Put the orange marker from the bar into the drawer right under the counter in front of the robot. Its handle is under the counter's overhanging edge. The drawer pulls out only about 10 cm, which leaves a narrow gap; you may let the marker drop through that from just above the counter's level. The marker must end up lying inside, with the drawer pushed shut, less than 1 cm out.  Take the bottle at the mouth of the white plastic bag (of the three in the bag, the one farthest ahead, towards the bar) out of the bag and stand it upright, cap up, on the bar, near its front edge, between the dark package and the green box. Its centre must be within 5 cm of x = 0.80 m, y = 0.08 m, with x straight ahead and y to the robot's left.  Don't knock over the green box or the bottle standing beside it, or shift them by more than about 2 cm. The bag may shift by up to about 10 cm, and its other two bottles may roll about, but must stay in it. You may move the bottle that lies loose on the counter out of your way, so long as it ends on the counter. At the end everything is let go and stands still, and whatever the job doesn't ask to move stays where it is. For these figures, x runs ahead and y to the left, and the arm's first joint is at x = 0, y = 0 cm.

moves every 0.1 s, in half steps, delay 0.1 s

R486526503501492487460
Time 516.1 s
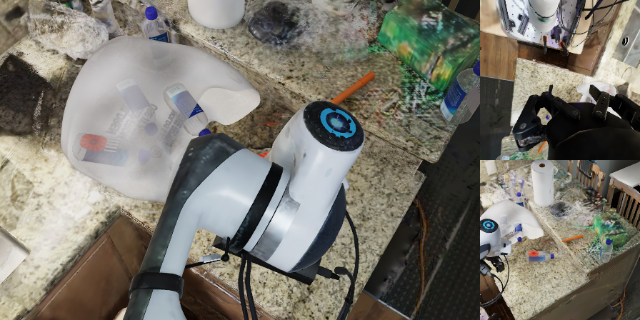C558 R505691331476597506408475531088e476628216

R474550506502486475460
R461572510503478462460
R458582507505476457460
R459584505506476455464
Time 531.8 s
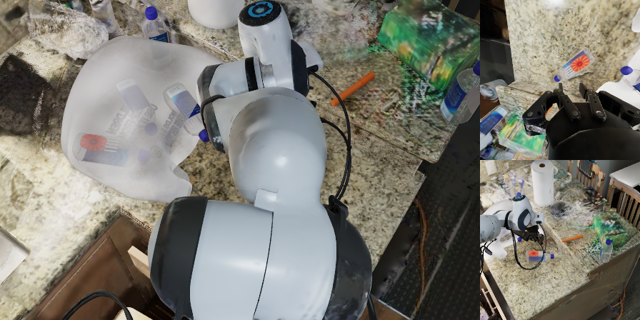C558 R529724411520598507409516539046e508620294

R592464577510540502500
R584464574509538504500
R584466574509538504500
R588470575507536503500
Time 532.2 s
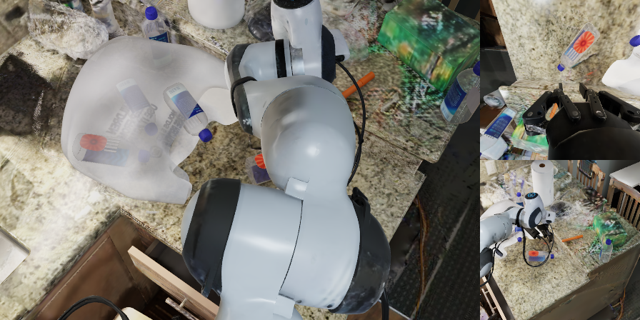C558 R540722421517598510416509554046e515625301

R587472573507536503500
R589480573506532500500
R590486571504530500500
R587490566503526497500
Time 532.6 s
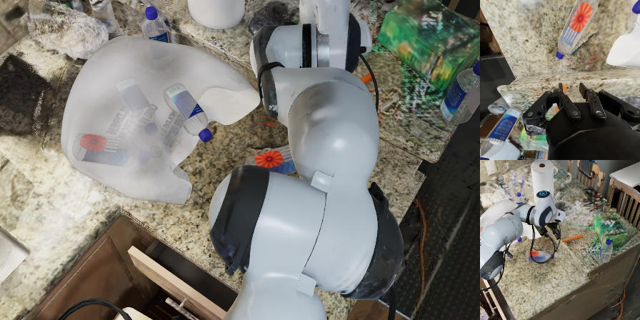C558 R550722431514598513425502566046e521631307

R572486551502520496500
R567488543500518494500
R561484536499514493500
R559482531499514491500
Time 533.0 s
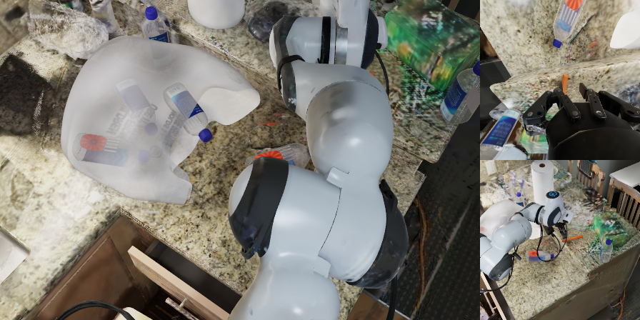C558 R557724439512598514430498571046e525639313

R554482527499512491500
R552482521497512490500
R547480517497510490500
R546478515497510490500
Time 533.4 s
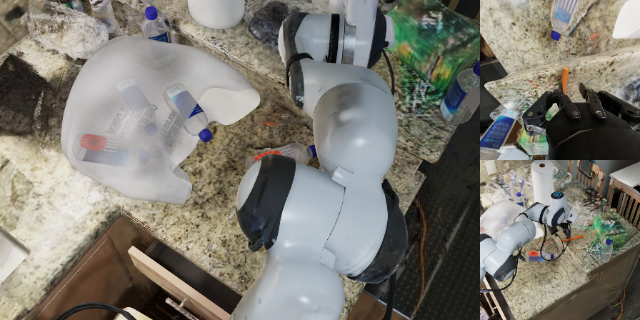C558 R561726442511598515432496573046e527643317

R544476514497510490500
R543476511496510490500
R541476510496510490500
R536476506496508488500
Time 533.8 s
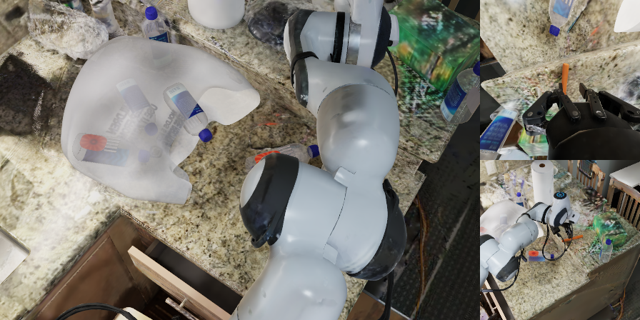C558 R564727445510598515433495574046e528646319

R533474503496508488500
R530472500496506488500
R529470497496506488500
R528470494496506488500
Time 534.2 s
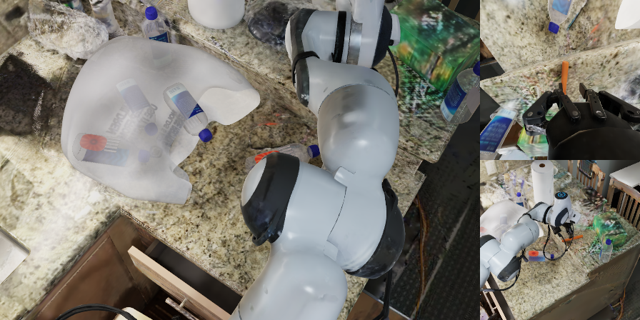C558 R565728446511598516433495574046e529648320

R528470494496506490500
R521474496497506492500
R514480497498504495500
R508488497
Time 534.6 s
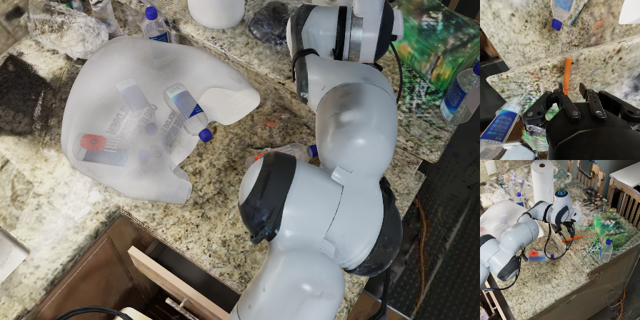C558 R568725446514598514435499576046e528648321

R502496496
R500500496
R500502496
R500502496
R499502497
R497502497
R497502497
R497502497
R497502497
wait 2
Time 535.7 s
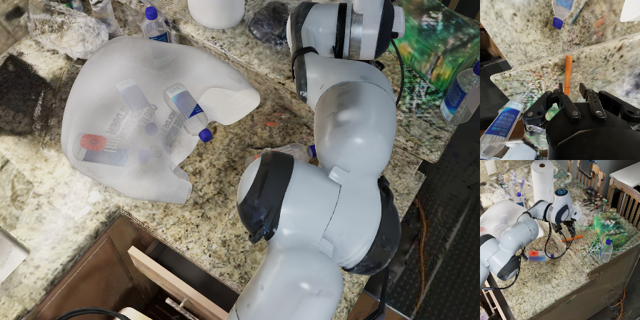C558 R568724445516598514435500576046e527648321

hold
hold
hold
hold
hold
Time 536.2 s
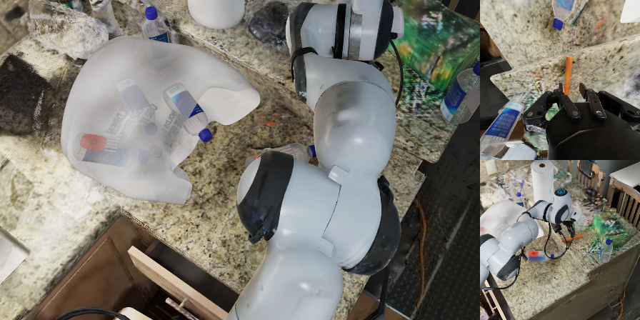C558 R568724445516598513435500576046e527648321

hold
hold
hold
hold
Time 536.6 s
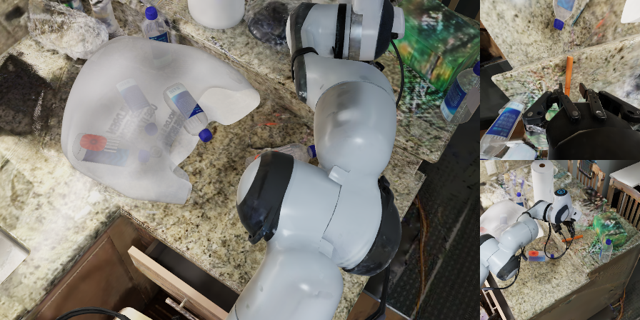C558 R568724445516598513435500576046e527648320

R498500504
R501520507
R503538508
R505550509
R507544509
R511540511
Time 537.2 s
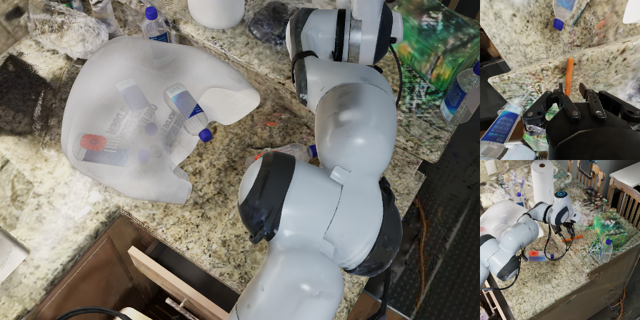C558 R568727445515598513435500576046e528648321

R511536511
R513532512
R511532511
R513530512
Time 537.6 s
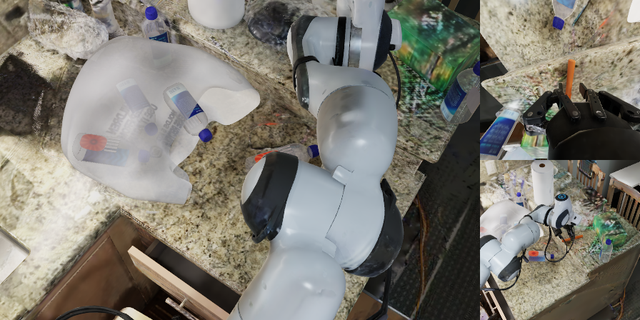C558 R568732445514598513435499576046e529649321

R511524511
R511524511
R510524513
R511522511
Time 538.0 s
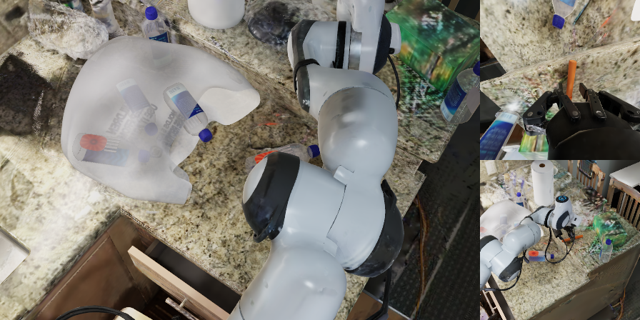C558 R568734445514598513435499576046e529650321

R511518511
R511514511
R511512511
R508512512502502496491
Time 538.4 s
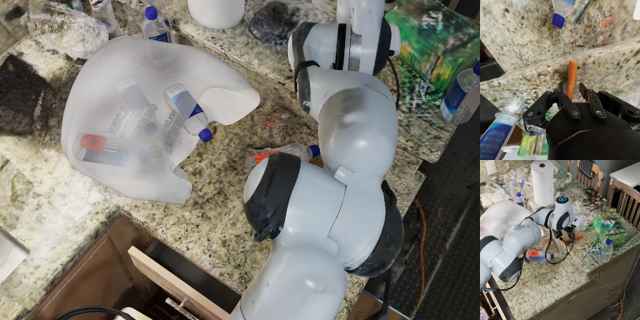C558 R569736445514598513435499576046e529651322

R508512512502502496491
R506512511502502496460
R505508509499502497463
R501498507501500498466e494506508
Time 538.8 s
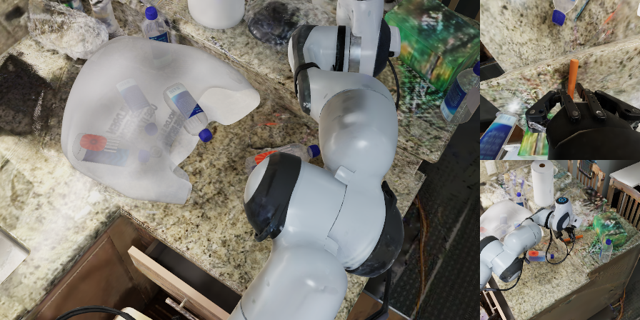C558 R570736445515598514435499576028e530651322

R500500506500500500477
R498500506500500500482
R498500506500500500482
R498500506500500500482
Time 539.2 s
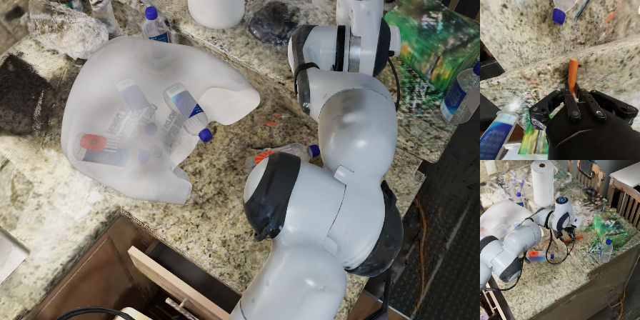C558 R570736446516598514435500576018e529651322

R498500504
R498500504
R498500504
hold
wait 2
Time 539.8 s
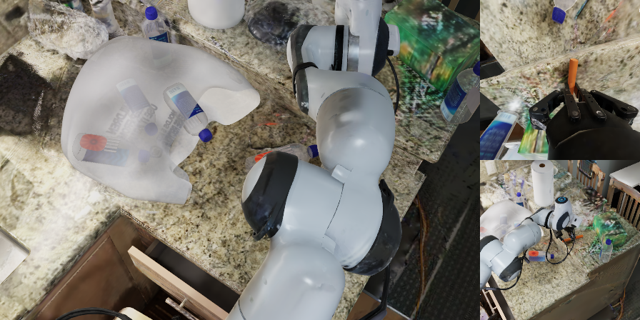C558 R570736446517598514435500576018e529651323

hold
hold
hold
R489458491497498501490
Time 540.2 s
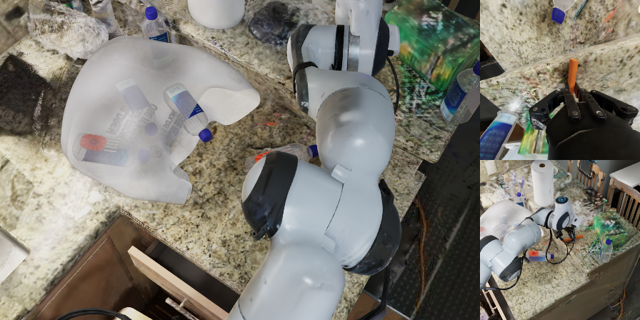C558 R570736446516598514436500577018e529651322

R478414480498496499490
R459406457494486498490
R445408434489476495490
R453438431488478497490
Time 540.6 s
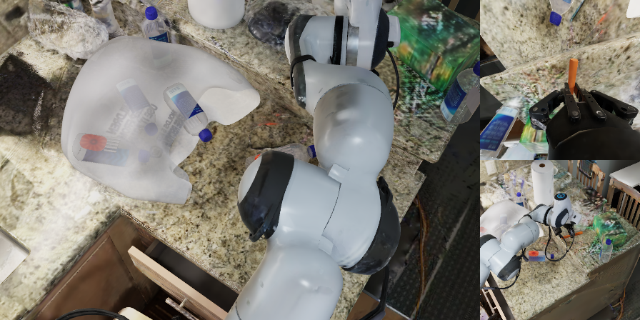C558 R567728447516597516434499575018e527648321

R449472414484472496490
R447494403483468495490
R440506393482462492490
R433504390484460491490
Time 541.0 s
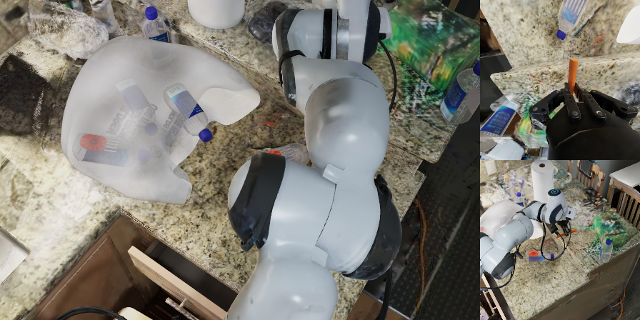C558 R560723440516598513425504566018e524640316

R431502389485458489490
R431500389485456489490
R433500388487456490490
R435500389487456490490
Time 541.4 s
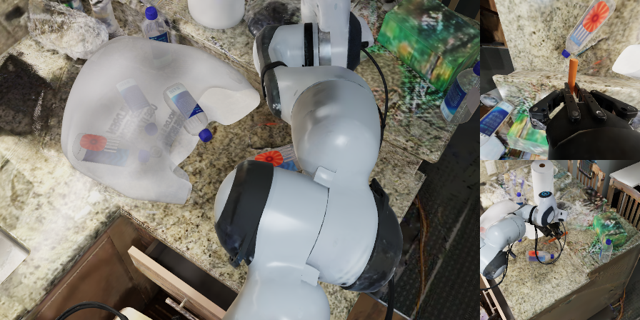C558 R550725429516598509414510549018e521632309

R438502388487458488490e432428422
R438502388487458488490e425432424
R437502390487458488490
R439500391488456487490
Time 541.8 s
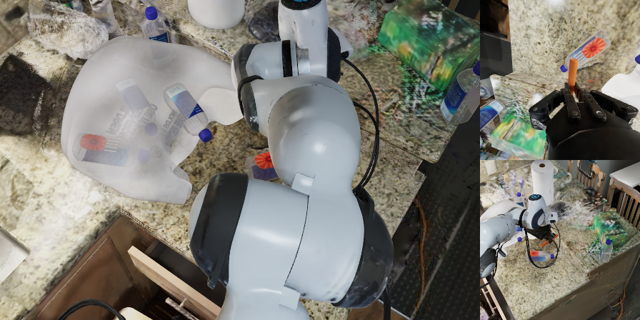C558 R540726418516598506406514531018e514625301

R438500392488456487490
R438500392488456487490
R438502392488458487490
R443502392488458487490
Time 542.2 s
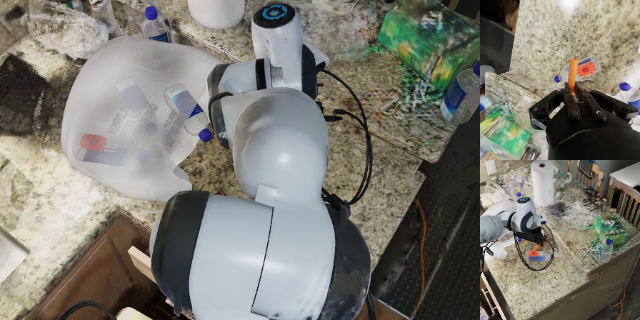C558 R530727407518598504402518510018e506619294

R445504393488458487490
R446504394489456485490
R446504394489456485490
R446504395487456484490
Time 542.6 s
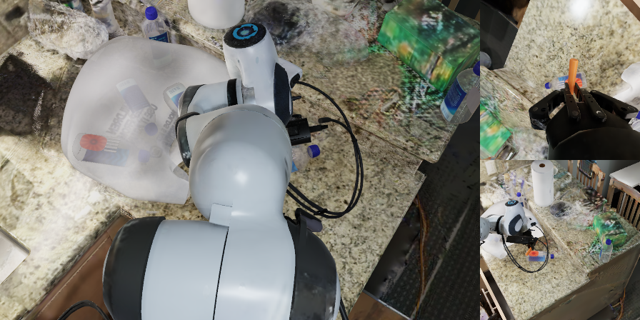C558 R520728396520598503403520489018e497615286

R448504396487458484490
R447504398489458485490
R449506399489458485490
R451506398489456485490
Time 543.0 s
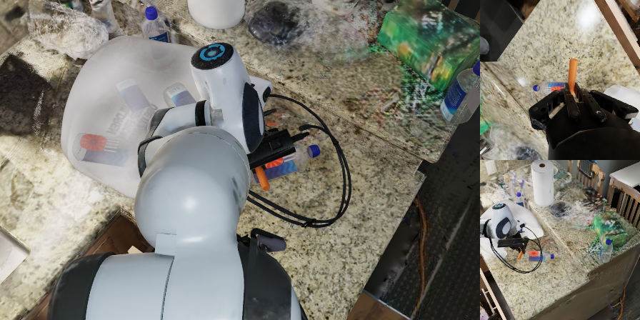C558 R510729385523597501408522468018e487613278

R455506399489456485490
R457506400491458485490
R458506403491458485490
R460506403491458485490
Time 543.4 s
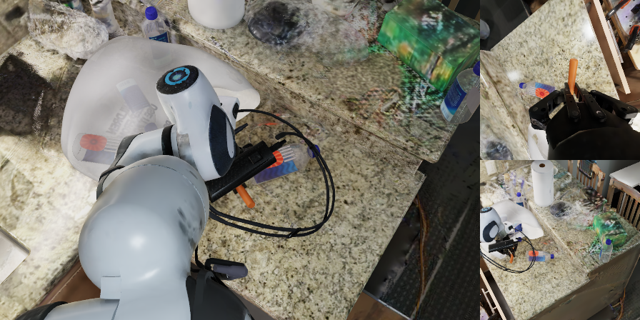C558 R500731374526597500417522449018e479613268

R462506404491458485490
R462508402491458485490
R463512405491460485490
R465518406491460485490
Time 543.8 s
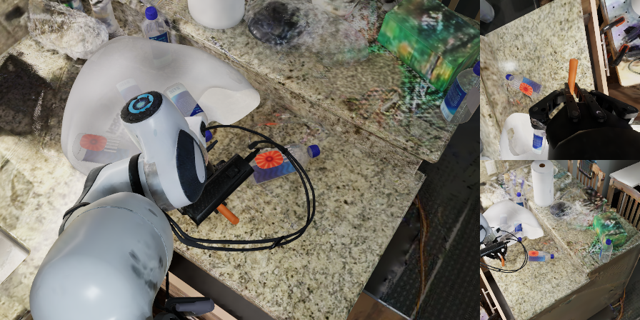C558 R489732363529596501430522432018e473614257

R467530411491464485490
R469538418491466485490
R472552430493472486490
R475564440494474489490
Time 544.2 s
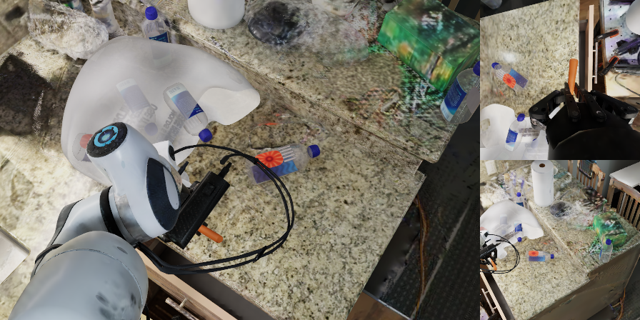C558 R480736353532595502444521420018e472615249

R478576454496480490490
R480586464497486492490
R491568475499492493490
R500568485499496493490
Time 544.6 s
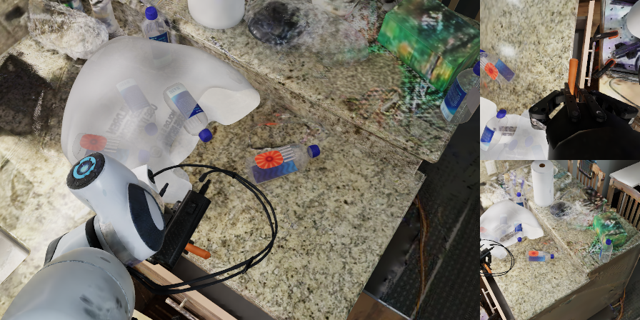C558 R473745347534594503453520414018e471615250

R506564492500498494490
R505564493500500494490
R508552492e509494558
R508546492
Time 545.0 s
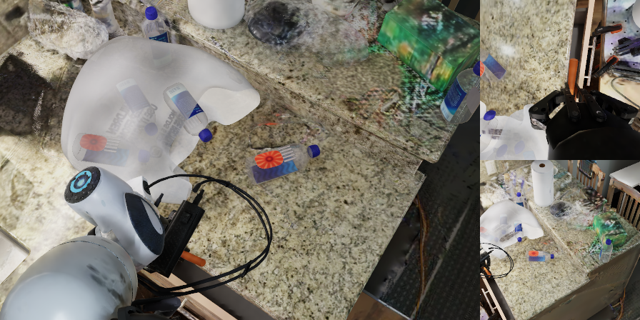C558 R471753346534594503454520414018e472614258

R505540493
R504536495
R503532497
R503528497
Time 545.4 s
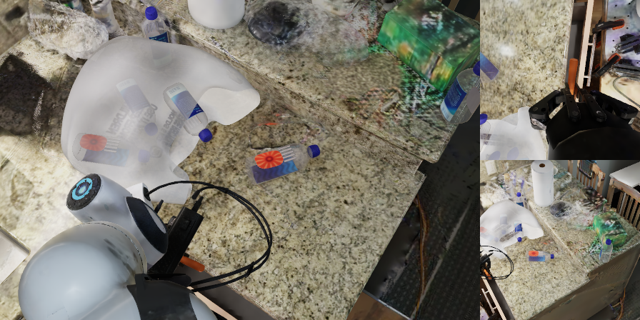C558 R470758346535594503453520414018e474614265

R504524500
R504522500
R504522500
R505518498
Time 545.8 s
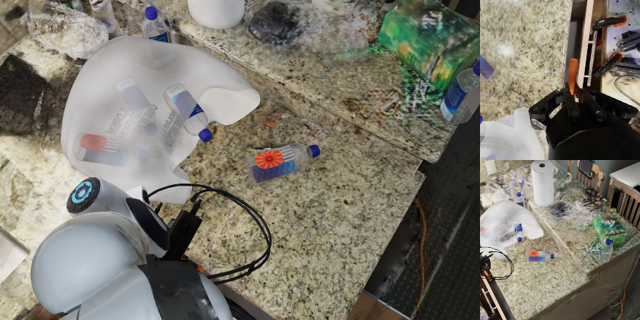C558 R470761346535594503453520414018e475613269

R505516498
R506512496
R508508497
R510506497
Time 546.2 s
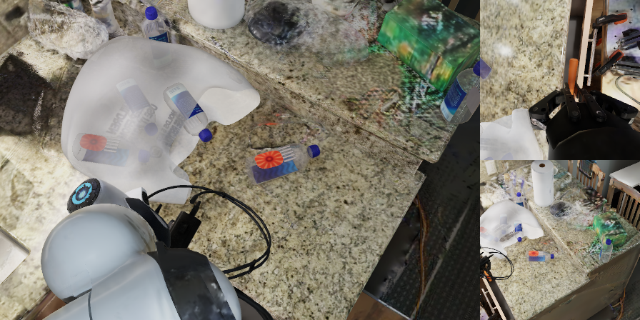C558 R469763346534594502453519414018e476613272

R512504498502496494514
R512504498502496494512
R510504497502498496512
R508504497
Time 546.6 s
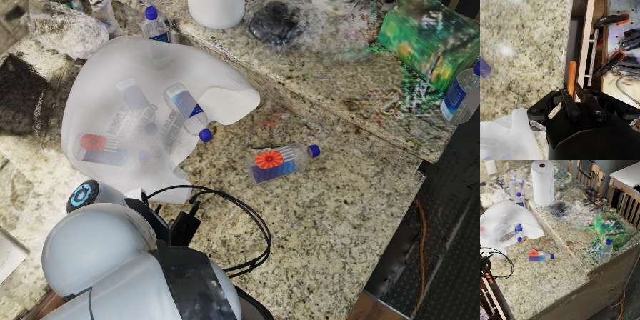C558 R470763346536593503454520414028e476614273

R506504496
R504502495
R502502494
R502502496
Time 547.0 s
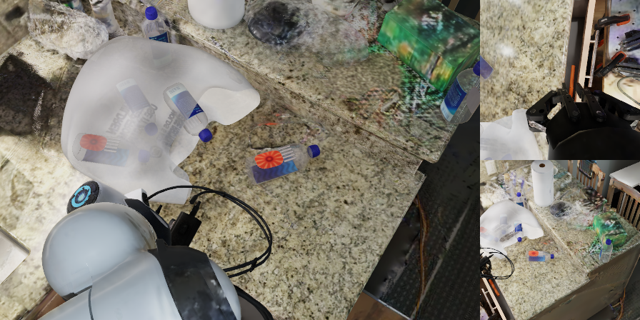C558 R470763346536593503454521414030e476614273

hold
hold
hold
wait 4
R484510481502504496470
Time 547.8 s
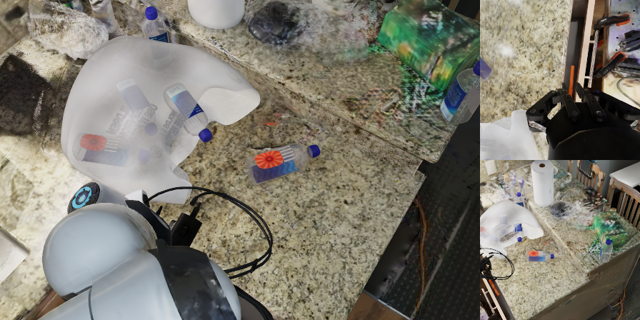C558 R470764345536593503454521414030e476614273

R468520461504508491470
R456530445503512488473
R451536435502514486484
R451536435501516487493
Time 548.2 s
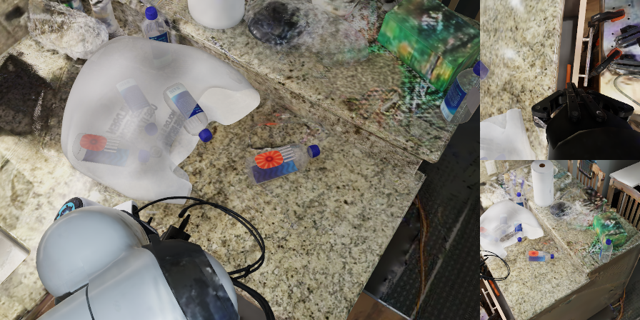C558 R466766340541591506453526416003e477614275

R446536437498518488500
R445542445497518490500
R444548447497518490500
R462558456494516493500
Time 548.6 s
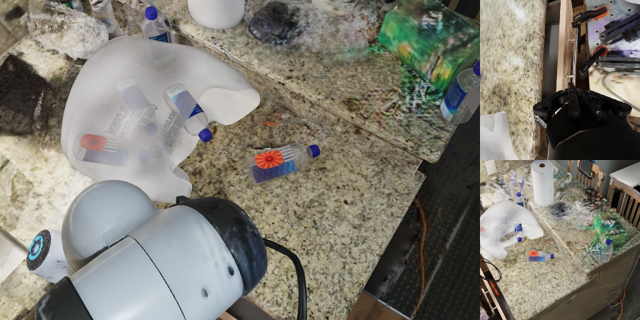C558 R460771331547588507450533420000e484616288

R481566466492512492500
R501570481492508494500
R513570490493506495500
R520570498496504494500
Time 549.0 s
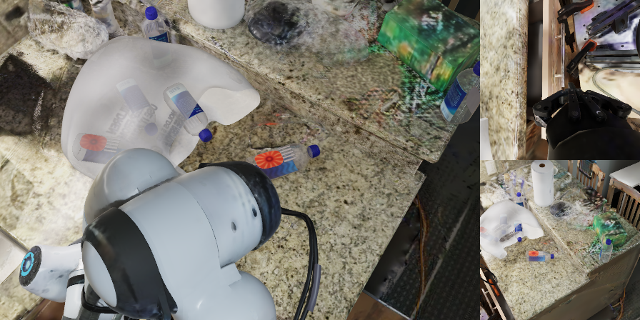C558 R457780326548588504446533422000e488623305

R524568504499504491500
R534550529511502485500
R542534550519500480500
R549520570527500476500
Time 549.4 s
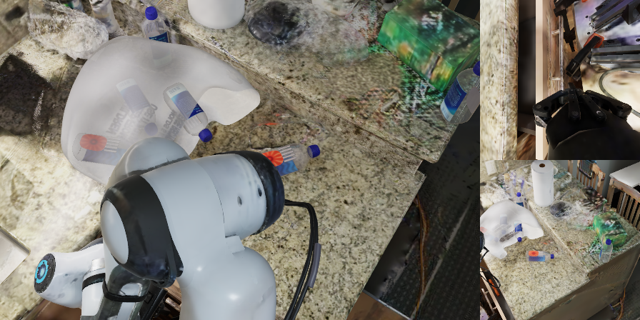C558 R460788326549587505446535424000e489630314

R555512581531500472500
R549506570524500478500
R549504570524500478500
R546504567522500479500
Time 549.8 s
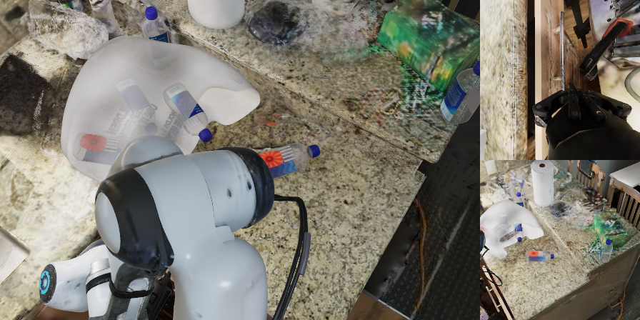C558 R465791334556581516449549429000e487633318

R547502565523498477500
R537502552517500481500
R535502547516500483500
R532502543513500484500
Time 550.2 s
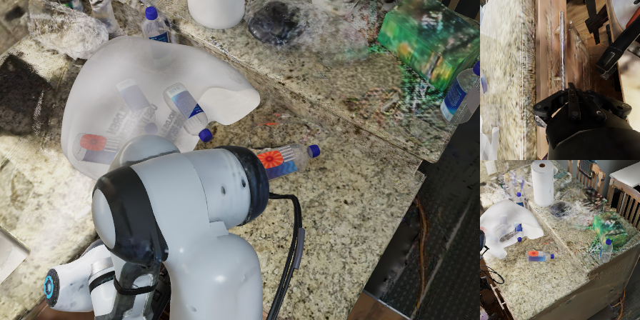C558 R470791340560576524452558434000e485635320

R533502542513500484500
R531500541513500484500
R532500539511500485500
R530498538511500485500
